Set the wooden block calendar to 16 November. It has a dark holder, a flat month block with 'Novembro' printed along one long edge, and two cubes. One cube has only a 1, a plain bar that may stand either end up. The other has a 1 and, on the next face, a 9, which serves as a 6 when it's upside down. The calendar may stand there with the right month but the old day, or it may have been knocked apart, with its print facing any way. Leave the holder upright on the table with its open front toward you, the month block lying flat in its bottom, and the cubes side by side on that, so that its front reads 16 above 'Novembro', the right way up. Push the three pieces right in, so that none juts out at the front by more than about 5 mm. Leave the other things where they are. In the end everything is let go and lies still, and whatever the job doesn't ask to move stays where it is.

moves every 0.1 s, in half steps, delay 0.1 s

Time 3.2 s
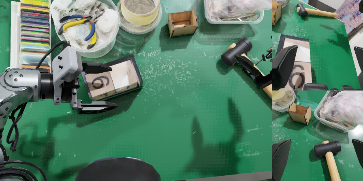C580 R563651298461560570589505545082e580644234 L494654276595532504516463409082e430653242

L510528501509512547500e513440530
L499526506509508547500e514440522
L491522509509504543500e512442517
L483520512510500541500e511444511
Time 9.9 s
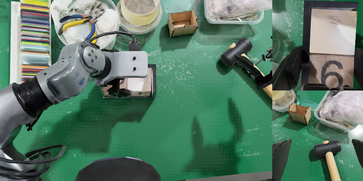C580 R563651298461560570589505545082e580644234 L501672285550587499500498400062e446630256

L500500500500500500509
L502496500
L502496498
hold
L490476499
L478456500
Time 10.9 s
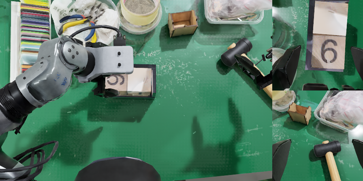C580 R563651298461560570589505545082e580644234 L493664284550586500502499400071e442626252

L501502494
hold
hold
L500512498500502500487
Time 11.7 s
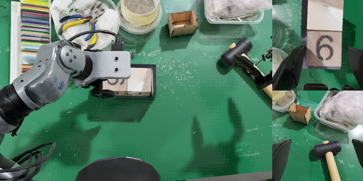C580 R563651298461560570589505545082e580644234 L493667283550587498499499400059e440627251

L499510494
L500510486
L498508482
L498508480
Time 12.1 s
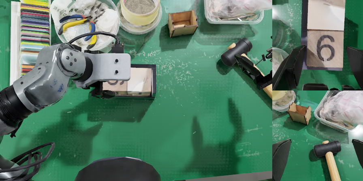C580 R563651298461560570589505545082e580644234 L493667283550587501499502400059e440627251

L498508478
L500508478
L500506478
L501502488
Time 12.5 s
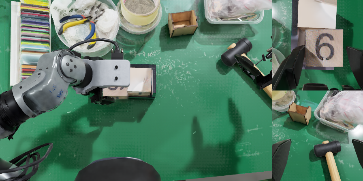C580 R563651298461560570589505545082e580644234 L493668279549587500499500400059e438627250

L501502492
L500502496
L500502496
hold
hold
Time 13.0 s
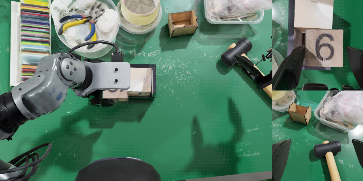C580 R563651298461560570589505545082e580644234 L493668278549587499499500400059e438627250

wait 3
L500502502
hold
L500510504
L499518506
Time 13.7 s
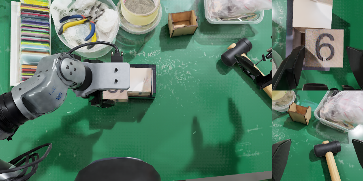C580 R563651298461560570589505545082e580644234 L493669278550587498499499400059e438628250

L500518504
L500512504
Re503492492 L500504504502500500479
Re503492492 L500502502502500500479
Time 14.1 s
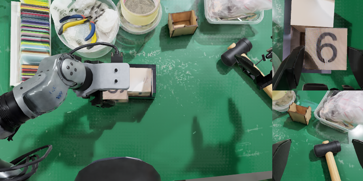C580 R563651298461560570589505545082e580643234 L493671278550586498500498400055e438629250

L500502502502500500486
R500496502 L500502502502502500486
L500502502502500500486
R476502495497486492476 L500476502
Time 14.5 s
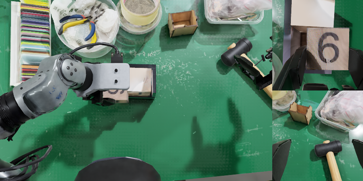C580 R562651298460560570589506546082e580642234 L493671278550586498499499400051e438629250

R449508486492472483476 L500450502
R428516480486462478487 L500428500
R424520478484460478500 L500424498
R426524478484460478500 L496434500500496496490
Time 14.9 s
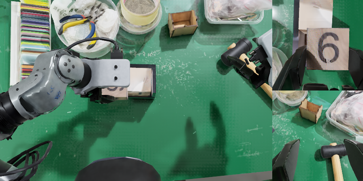C580 R554651296456565562581499559059e580639235 L493663279550587500499500400051e438625249

R428528476482462476500e490458517 L492444503505494492490
R430528476482462476500e485458523 L479468506514486485490
R432530477480462478500 L471484507520480478490
R432538475478462478500 L470496501523478472490
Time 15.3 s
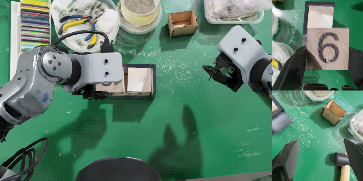C580 R541652293453575546563492577059e577632240 L489655280554584508507505400051e436623245

R436536477481464476500 L476496499525482473490
R440534477481466474500 L480494500527482473490
R440532479481466474500 L480494502527482473490
R442528482483466472500 L482494500527484471490
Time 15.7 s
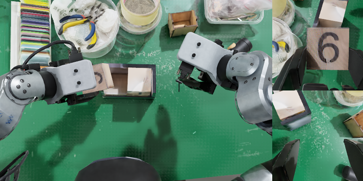C580 R527655289454584528541493591059e571628248 L482656281563572529524517404051e426628234

R442526482485466474500 L479492504529482471490
R441522484487468474500 L479492504529482471490
R439522483487466474500 L479492504529482471490
R439530485486466476500e434472533 L477494504527482471490
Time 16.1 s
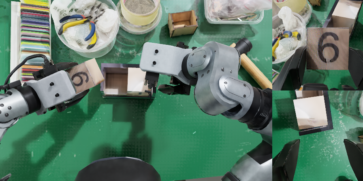C580 R515658285463592511517496598059e562624256 L476657282567556549540528413051e422630221

R443540488488468479500e435480527 L477494504527482471490
R465532492489480487500 L488494503518490480490
R484518498495492493500 L486496502518488480490
R498502504 L477498506520484478490
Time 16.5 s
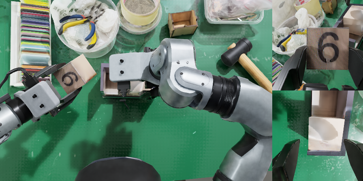C580 R507664282473596499500501600059e552621261 L472656283568539563554532422051e422628212

R496498502 L465502504525478473490
R496498502 L465500504527478471490
R496498502 L474498503518484482490
R498498502 L478498502516486484490
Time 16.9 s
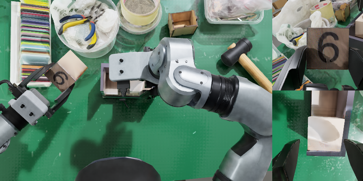C580 R507664282474596498500502600059e552621261 L467657284563520575567534434051e422629211

Re498486496 L478500502516486484490
Re498486496 L476504501516486484490
L482500500509490489490
L484500500507490491490
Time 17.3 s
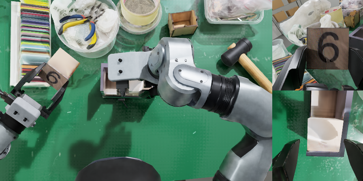C580 R506664282474596499499501600059e552620260 L463657285558508581575534443051e422630212

L484502500507490489490
L482506500509490487490
L480504500511490487490
L482502500509490491490
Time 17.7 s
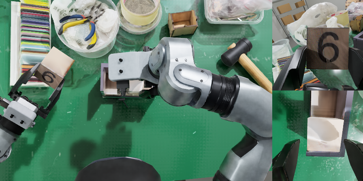C580 R507664282474596499500501600059e552620260 L461657285554499584580532449051e421632214

L488502499505494494490
L494502497
L496504498
L498504498
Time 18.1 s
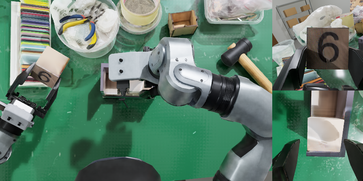C580 R507664282474596498500501600059e552620260 L459657286551495586582531453051e421633216

L498504498
hold
hold
hold
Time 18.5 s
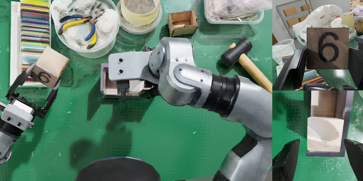C580 R507664282474596499500501600059e552620260 L459657285551495586582531453051e421633215

hold
R500512504500502500500
R499524508498504498500
R500522504
R500520502
R502520500
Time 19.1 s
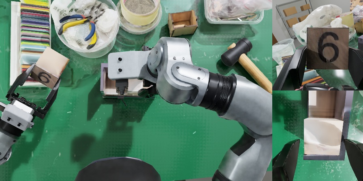C580 R506666283474597499501501600059e551621261 L459657285551495586583531453051e421633215

R500516496
R499508490
R500508482
R500508478
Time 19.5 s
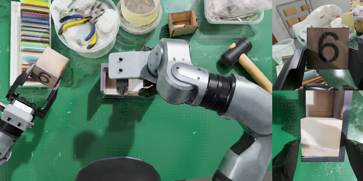C580 R506668284474597501502500600059e551622261 L459657285551495586583531453051e421633215

R500506478
R500508478
R501508476
R500508478
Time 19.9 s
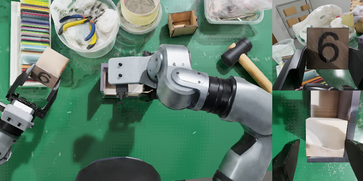C580 R506668281474597500502500600059e552622261 L459657285551495586583531453051e421633215

R500506484
R501504492e502492496
R501504494e502492496
R500504496
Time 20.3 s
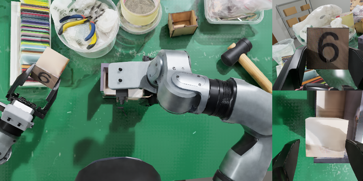C580 R506668279474597500502501600059e552622261 L459657285551495586583531453051e421633215

R500504498
hold
hold
R500504500500500502500
R500506500
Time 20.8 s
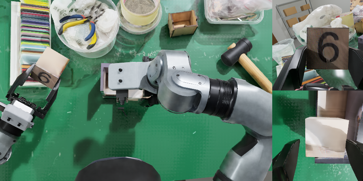C580 R507669279474597499502502600059e552622261 L459657285551495586583531453051e421633215

R500510502
R498514502
R498514500
R498510500
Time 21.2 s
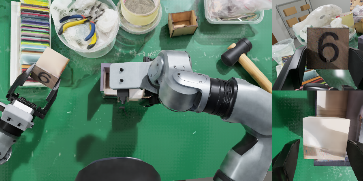C580 R507671279474596499502502600059e553623261 L459657285551495586583531453051e421633215

R496502498502500500478
R496500498500500500478e500492498
R498500496500500500486e500492498
R500502498498498500486
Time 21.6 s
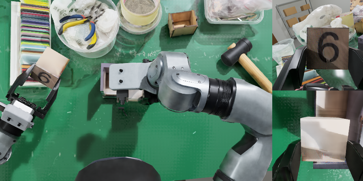C580 R506672279474596499502501600051e553623261 L459657285551495586583531453051e421633215

R500500500500500502486
R494496499
R490492499
R470492497
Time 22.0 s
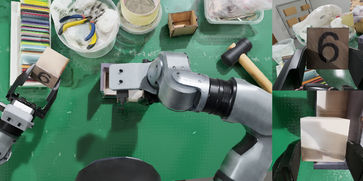C580 R506672279473596499502502600051e552623261 L459657285551495586583531453051e421633215

R458492499
R460494500
R469494505
R472494503e474484501
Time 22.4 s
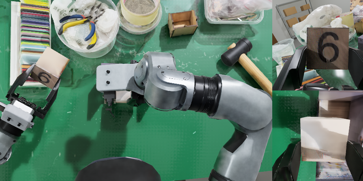C580 R500671278473596498501502600051e547623263 L459657285551495586583531453051e421633215

R472494503e474482499
R480498502
R482502500
R482500500
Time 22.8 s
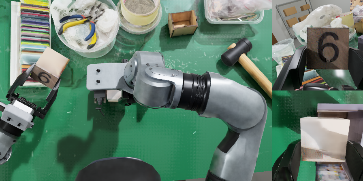C580 R496671279473596499502502600051e543621263 L459657285551495586583531453051e421633215

R482498500
R488498503
R492498501
R496500502e496486496
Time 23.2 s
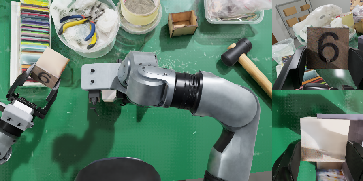C580 R493672279473596499502502600051e541621264 L459657285551495586583531453051e421633215

R496500500e496486496
hold
hold
hold
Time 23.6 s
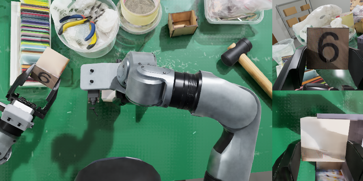C580 R493672279473596499502501600051e540620263 L459657285551495586583531453051e421633215

hold
R498500500500498500514
R498500500500498500507
hold
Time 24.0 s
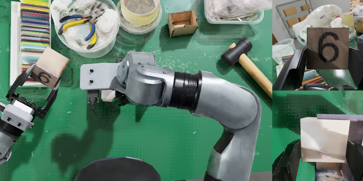C580 R493672279473596499502501600057e540620263 L459657285551495586583531453051e421633215

hold
hold
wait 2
R502474502
R500450502
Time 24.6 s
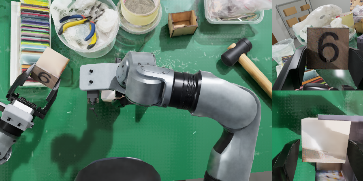C580 R493671279473596499501502600058e540619263 L459657285551495586582531453051e421633215

R493442505497506508500
R487452509493512513500
R477464512487518523523
R466470512485520531523
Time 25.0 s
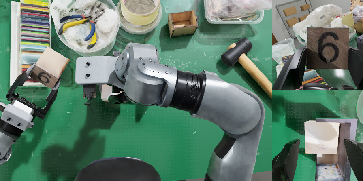C580 R491662280469595498505503600063e539615261 L459657285551495586582531453051e421633215

R460476512482522534514
R460478512484522534500
R459476512484522534500
R461476510484522534500
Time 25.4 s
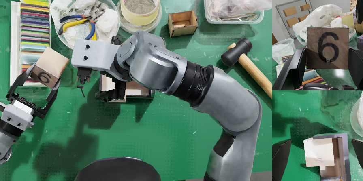C580 R485658282451587495516514598080e539618262 L459657285551495586582531453051e421633215

R460474512482522534500
R459474510482522534500
R461476510484520533500
R467478508487518529500e506514505
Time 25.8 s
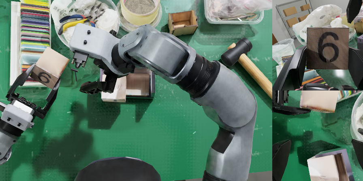C580 R478655285435576496526527593080e540621264 L459657285551495586582531453051e421633215

R471478505489512525500e506512503
R480486500492508517500
R486490502495506513500
R484488500495506513500
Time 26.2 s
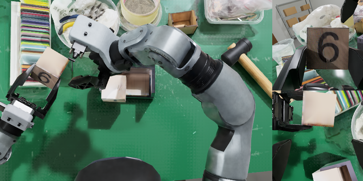C580 R474652286426567498529535589080e540624264 L459657285551495586582531453051e421633215

R482488502492508515500
R482488502492508517500
R482486502492508517500
R486488498495504513500e495524506
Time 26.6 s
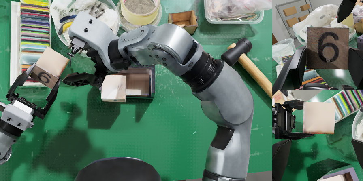C580 R472651287421562500531540586080e540626265 L459657285551495586582531453051e421633215

R490490497497500508500e493520505
R496496496
R502494500
hold
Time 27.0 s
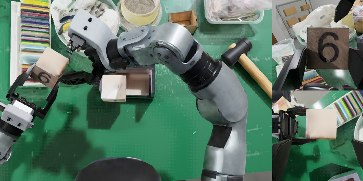C580 R470649288419558500530543585080e540628266 L459657285551495586582531453051e421633215

hold
hold
hold
hold
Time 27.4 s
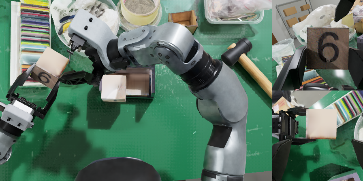C580 R470649287419558500530543585080e540629266 L459657285551495586582531453051e421633215

hold
hold
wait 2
R478516502
R456534501
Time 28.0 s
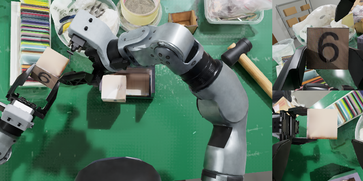C580 R470650287419558499530543585080e539629266 L459657285551495586582531453051e421633215

R445538504
R456536513502506500500
R473522511
R483516510
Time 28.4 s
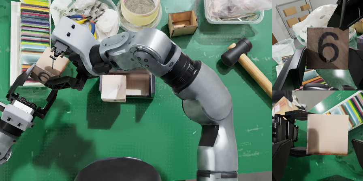C580 R462655286418557498529544585080e534632266 L459657285551495586582531453051e421633215

R491508507502502498460
R495506506502502498460
R500502504502500498470e494510499
R498498500502500500487e496510500
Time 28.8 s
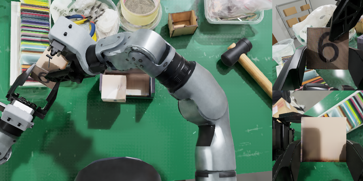C580 R460657287418558499531544584051e532633266 L459657285551495586582531453051e421633215

R498498500502500500487
R498498500502500500487
L500500500500500500514
L500500500500500500508
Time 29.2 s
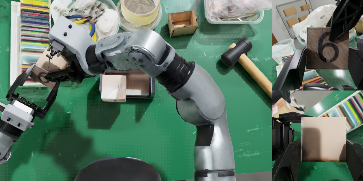C580 R460657287418558500531544584051e532634266 L459657285551495586582531453052e421633215

hold
hold
hold
hold
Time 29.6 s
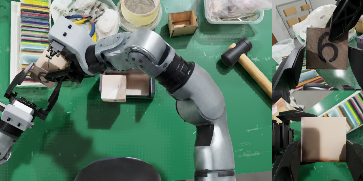C580 R460657287418558500531543585051e532634266 L459657285551495586583531453059e421633215

hold
L488502479
L476502459
L466502446502500502500
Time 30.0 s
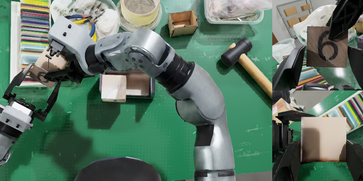C580 R460657287418558500531543585051e532634266 L457657284550495586583531453059e421632214

L464500446
R527490495505492490490 L453490467511498511522
R556478488512484481490 L443478484520496518522
R553478490512486479490 L454482495518496516513
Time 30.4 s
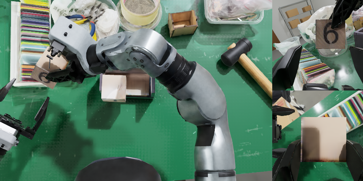C580 R463655287420559499530541586051e533632266 L450656276550493586582536455074e422629210

R560486484511484477490 L474492497509498509500
R566488483511482473490 L490500499
R559492492510488479490 L496502500
R560498488511484475490 L496502500
